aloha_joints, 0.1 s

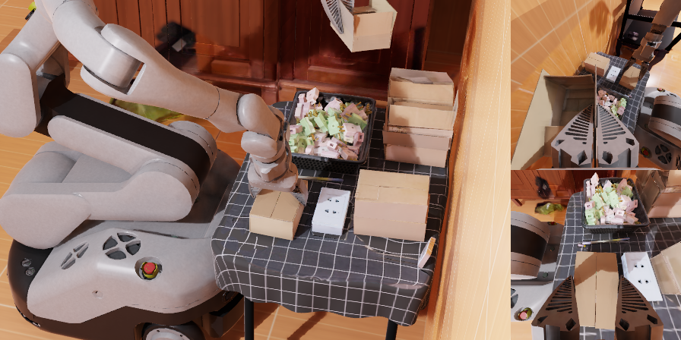R joints 60 -57 -142 -110 51 -14 33, 432 -126 52, 0 47 -88, 100 0 0, 105. L joints -98 72 139 -120 -74 53 -33, 502 197 318, 31 -40 -86, -86 -50 -7, 5. Base. Camera 735 -1509 1262, -20 76 -63, 97 25 0
[-1.713, 1.261, 2.420, -2.093, -1.297, 0.927, -0.585, 0.04, 1.041, -0.996, -2.486, -1.914, 0.887, -0.245, 0.578, 0.88, 0.000, 0.000, 0.000]

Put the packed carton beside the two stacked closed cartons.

[-1.713, 1.261, 2.420, -2.093, -1.297, 0.927, -0.585, 0.02, 1.049, -0.999, -2.485, -1.922, 0.889, -0.253, 0.581, 0.53, 0.000, 0.000, 0.000]
